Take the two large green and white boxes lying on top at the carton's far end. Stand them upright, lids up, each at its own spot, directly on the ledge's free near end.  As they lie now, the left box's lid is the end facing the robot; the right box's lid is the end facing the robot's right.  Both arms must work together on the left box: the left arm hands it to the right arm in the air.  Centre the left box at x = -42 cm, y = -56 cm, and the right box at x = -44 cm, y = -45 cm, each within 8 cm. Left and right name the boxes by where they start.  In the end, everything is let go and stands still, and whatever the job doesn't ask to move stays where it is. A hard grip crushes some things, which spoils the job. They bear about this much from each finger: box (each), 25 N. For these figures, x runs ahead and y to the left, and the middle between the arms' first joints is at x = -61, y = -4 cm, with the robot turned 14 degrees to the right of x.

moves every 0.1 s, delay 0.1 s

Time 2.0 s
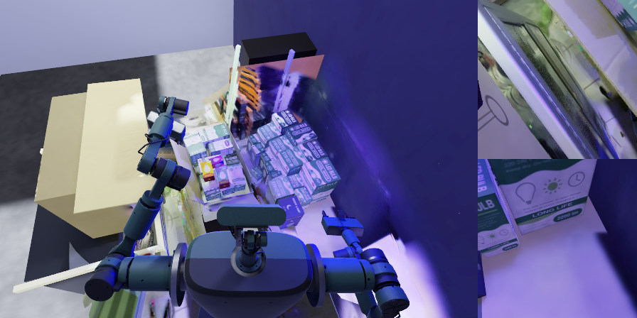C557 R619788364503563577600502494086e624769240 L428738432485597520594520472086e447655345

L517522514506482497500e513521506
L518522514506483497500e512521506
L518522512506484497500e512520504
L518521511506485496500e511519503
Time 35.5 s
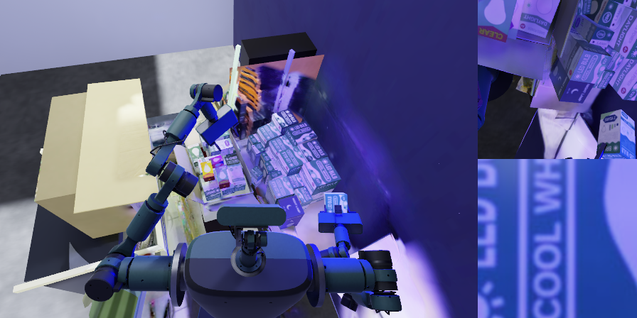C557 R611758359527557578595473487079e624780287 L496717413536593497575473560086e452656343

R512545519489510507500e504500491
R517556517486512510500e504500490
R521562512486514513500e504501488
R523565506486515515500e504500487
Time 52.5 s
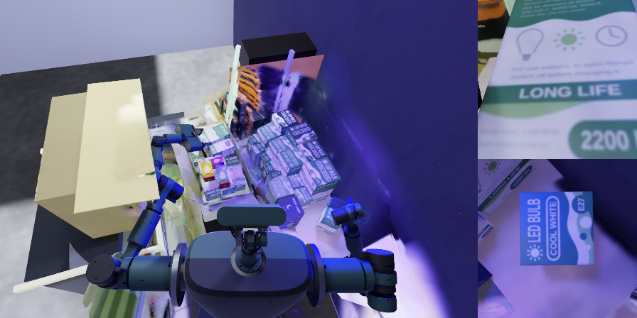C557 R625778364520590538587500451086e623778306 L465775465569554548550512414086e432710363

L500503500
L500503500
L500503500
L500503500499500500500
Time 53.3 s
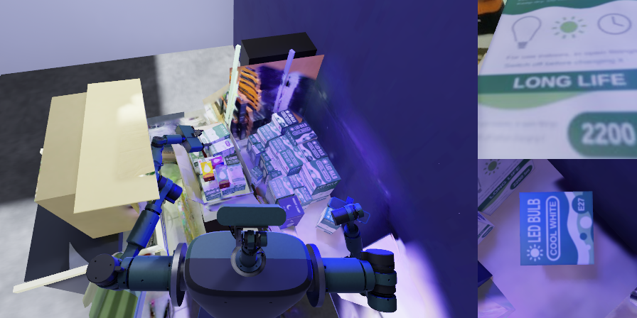C557 R625778364520590538587500451086e623778306 L465777464569554547551510414086e430712363

L500502500
L500503500499500499500
L500502500
L499502499500500500494
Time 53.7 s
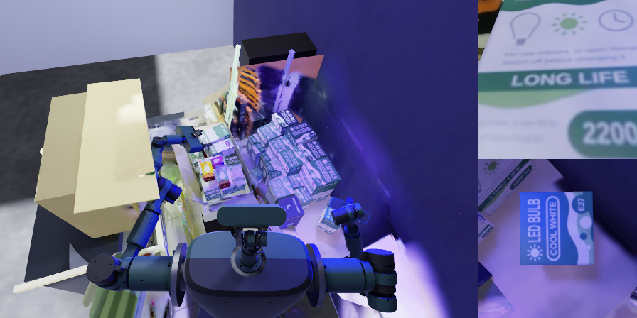C557 R625778364520590538587500451086e623778306 L465778464570554547551510414086e429713363

L500501499500500500494
L500500500500500500488
L500500500501500501488
L500500500501500501488
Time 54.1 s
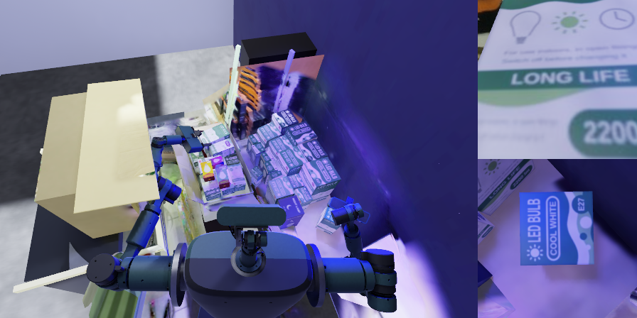C557 R625778364520590538587500451086e623778306 L465778464570554547551509414081e429713363

L501500500500500500488
L500500500500500500494
L499501500500500500494
L500501500500500500494
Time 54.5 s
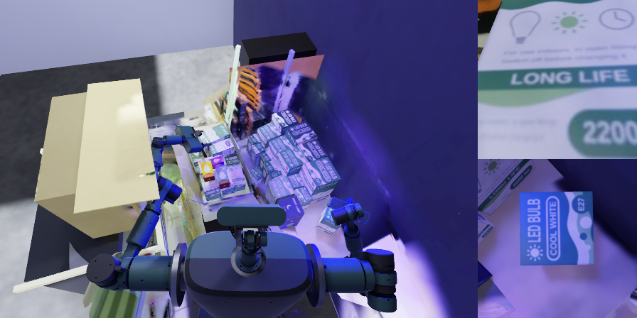C557 R625778364520590538587500451086e623778306 L465778464570554547551510414080e430713363

L500500500500500500504
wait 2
L500489502e502495500
L501459504e509482500
L501426504499501500500e517468499
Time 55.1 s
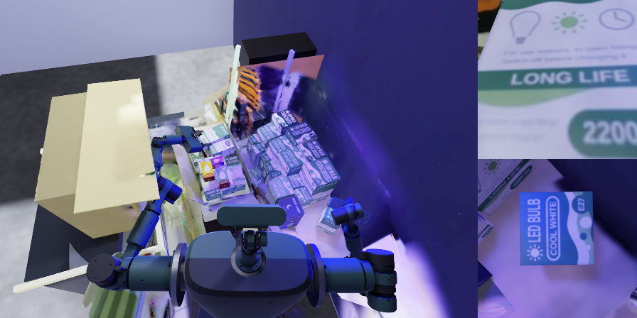C557 R625778364520590538587500451086e623778306 L464776464569555547551509414080e431711363

L503403504e519461497
L502408500e518464495
L502436498502500500500e515475495
L501474499e508490497
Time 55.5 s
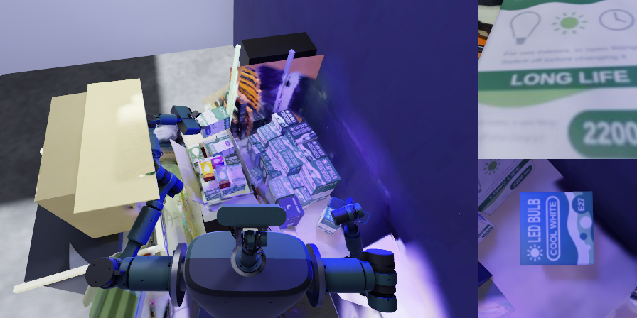C557 R625778364520590538587500451086e623778306 L465740465570555546550509414080e437698362

L501494500
hold
hold
hold
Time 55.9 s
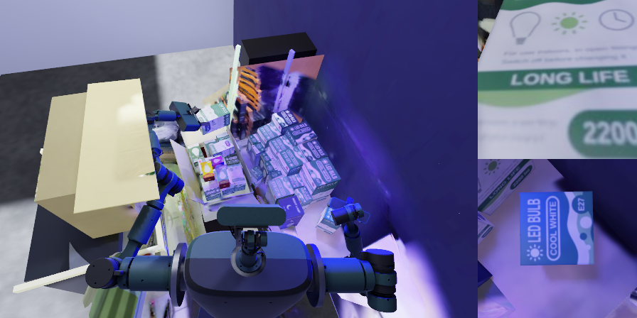C557 R625778364520590538587500451086e623778306 L465737465570555547550510414080e439696361

hold
L504502496499500499500e504501499
L513509486497503497500e512504496
L526515472495506494500e521509493
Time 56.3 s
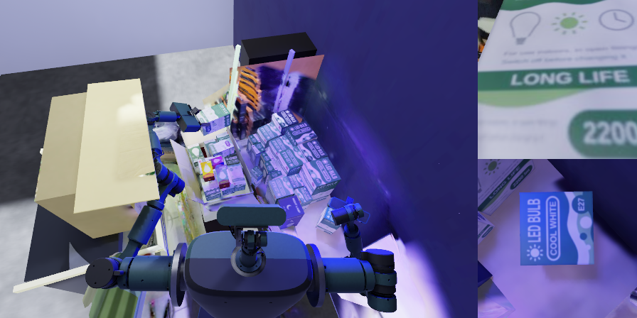C557 R625778364520590538587500451086e623778306 L467737463571554545550508414080e441697361

L535517459494507491500e531513488
L541516449494509489500e537515483
L542511443495510487500e538517480
L541504440498509486500e540517476
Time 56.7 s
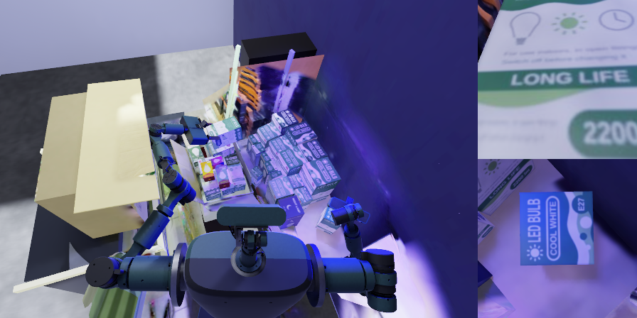C557 R625778364520590538587500451086e623778306 L481743445583546532539494408080e453702355

L537497439500508486500e540516472
L532490440502508487500e536515471
L526486445505507488500e531513472
L520485452505506490500e525510474
